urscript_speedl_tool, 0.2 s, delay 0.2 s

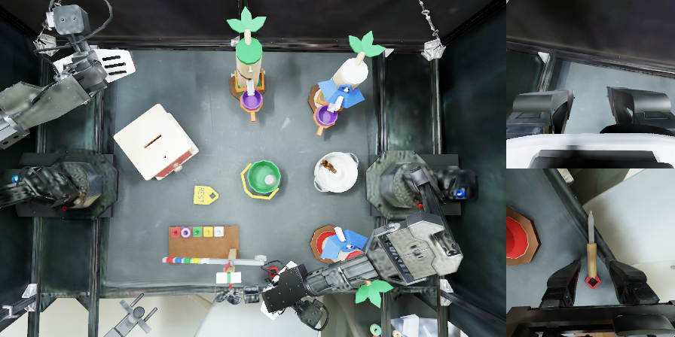R 125 837 -287, 29 94 -18, -55 1 -83, 45. L -312 645 293, -12 76 64, 98 0 18, 34. Camera 852, 3 100 6, 100 -3 0

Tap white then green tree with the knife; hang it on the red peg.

speedl(in_tool([-0.004, 0.008, -0.008, -0.02, -0.01, -0.01]), a=5) # right
rq_move(87) # right
speedl(in_tool([-0.006, -0.002, 0.003, 0.00, 0.00, 0.00]), a=5) # left
rq_move(132) # left
